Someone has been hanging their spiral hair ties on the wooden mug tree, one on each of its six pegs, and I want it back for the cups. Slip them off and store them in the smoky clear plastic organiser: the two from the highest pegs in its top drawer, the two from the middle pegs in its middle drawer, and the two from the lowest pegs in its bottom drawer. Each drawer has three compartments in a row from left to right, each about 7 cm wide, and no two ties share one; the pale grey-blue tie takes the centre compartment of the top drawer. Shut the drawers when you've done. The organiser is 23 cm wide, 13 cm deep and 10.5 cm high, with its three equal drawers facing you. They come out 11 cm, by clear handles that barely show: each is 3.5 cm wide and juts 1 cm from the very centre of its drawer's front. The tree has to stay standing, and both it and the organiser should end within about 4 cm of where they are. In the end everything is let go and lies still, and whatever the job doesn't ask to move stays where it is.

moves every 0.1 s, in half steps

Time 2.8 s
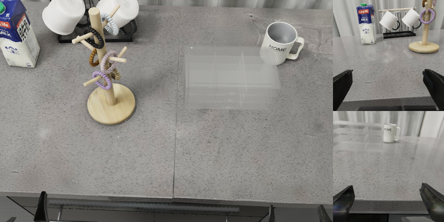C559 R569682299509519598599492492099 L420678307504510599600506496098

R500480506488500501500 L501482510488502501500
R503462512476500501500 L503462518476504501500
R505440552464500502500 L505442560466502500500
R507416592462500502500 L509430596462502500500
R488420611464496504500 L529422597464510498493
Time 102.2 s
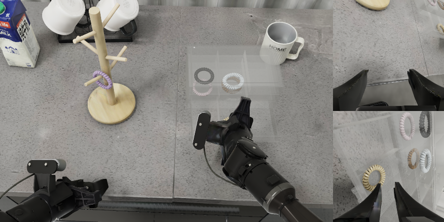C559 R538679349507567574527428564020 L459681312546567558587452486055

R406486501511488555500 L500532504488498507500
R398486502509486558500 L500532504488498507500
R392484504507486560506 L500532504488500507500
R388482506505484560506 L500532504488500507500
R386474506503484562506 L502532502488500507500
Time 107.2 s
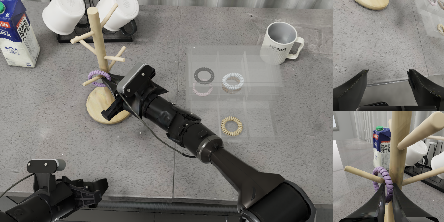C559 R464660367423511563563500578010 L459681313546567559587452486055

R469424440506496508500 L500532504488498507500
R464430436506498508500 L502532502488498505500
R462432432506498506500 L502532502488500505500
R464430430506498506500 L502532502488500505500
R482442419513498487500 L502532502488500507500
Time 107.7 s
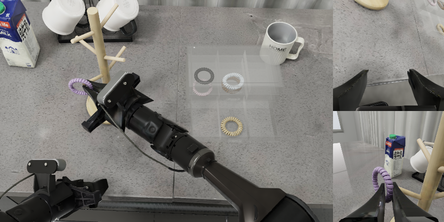C559 R457653356422511562562498579010 L459681312546567558587452486055

R499454408520496469500 L502532502488498507500
R536478422525500453500 L500532502488498507500
R565496438527502442500 L500532504488498505500
R592514467527506436500 L502532502488500505500
R607526484526512434500 L502532502488500505500
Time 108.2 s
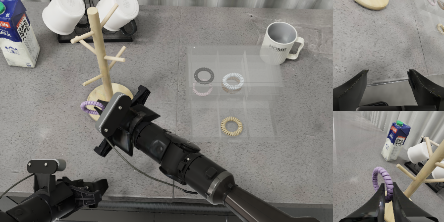C559 R467654344430530565557467575010 L459681312546567558587452486055

R578514496520508457500 L502532502488498505500
R544502500513504477500 L500532504488498505500
R516492499508500492500 L500532504488498507500
R506490498506498496500 L500532504488498507500
R504490498506498498500 L500532504488498505500
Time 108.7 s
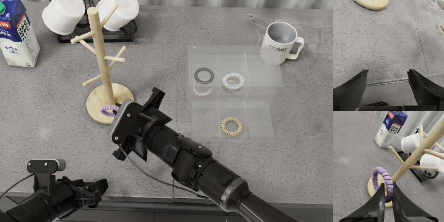C559 R474656344437535569553455572010 L459681312546567559587452486055

R504490498 L500532504488498505500
R504490498 L502532502488498505500
R504488498 L502532502488498505500
R504488498 L500532504488498507500
R502490498 L500532504488498507500
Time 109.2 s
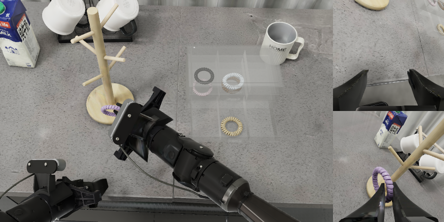C559 R475655344437535569553454571010 L459681313546567559587452487055

R500494498 L500532504488498507500
L502532502488500505500
L502532502488500505500
L502532502488500507500
L500532502488498507500
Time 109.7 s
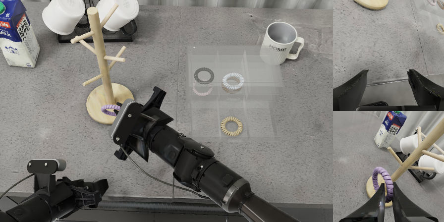C559 R475655344437535569553454571010 L459681312546567558587452486055

L500532504488498507500
L500532504488498507500
L502532502488498505500
L502532502488498505500
R516502507488512507500 L502532502488500505500
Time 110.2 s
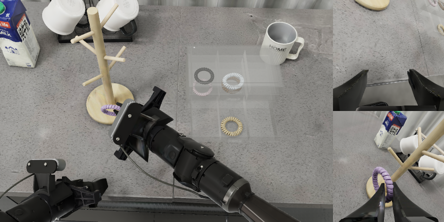C559 R475655344437534569553454571010 L459681313546567559587452487055

R535504512477522515500 L502532502488500507500
R555510519463536524500 L502532502488500507500
R569518524453544529500 L502532504488498505500
R578524526448552533500 L500532504488498505500
R579528524444554535500 L500532504488498507500
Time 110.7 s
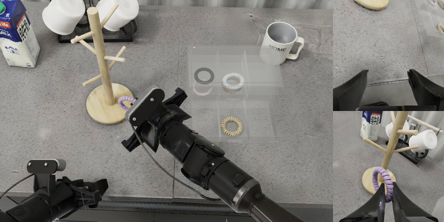C559 R486655347448541575575480563010 L459681312546567559587452486055

R581528522444558537500 L500532504488498507500
R581526522446558539500 L500532502488498505500
R581524520448558539500 L502532504488498505500
R579524518448558539500 L502532502488498505500
R579530514448560537500 L502532502488498505500
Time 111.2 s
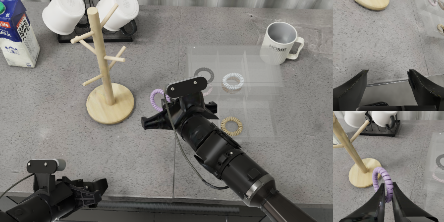C559 R501660351466557575594520528010 L459681313546567559587452487055

R579534512448560537500 L502530504488498505500
R577538508448560537500 L502532502488500507500
R575544508446560537500 L502532502488500507500
R572548504446560535500 L502532502488500507500
R570554502444562535500 L502532502488500507500
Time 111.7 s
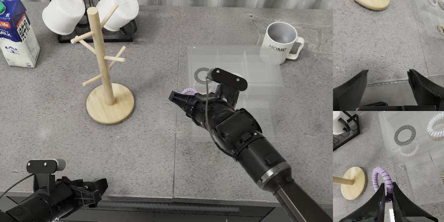C559 R517663353478573565585547477010 L459681313546567559587452487055

R562556501446558533500 L502532502488500507500
R554556501448556533500 L502526502490500505500
R540552502453548529500 L500524502490500505500
R530552500457542526500 L500524502490498505500
R518548501463534522500 L502524502490498505500
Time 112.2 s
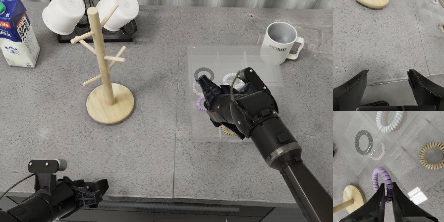C559 R526669355481584551558551437010 L459681313546567558587452487055

R510546501467528520500 L500524502490498505500
R504538500475518511500 L500524502490500505500
R502530496480508505500 L502524502492500504500
R500524492486502501500 L502524502492500504500
R499522490488500499500 L502524502490498505500
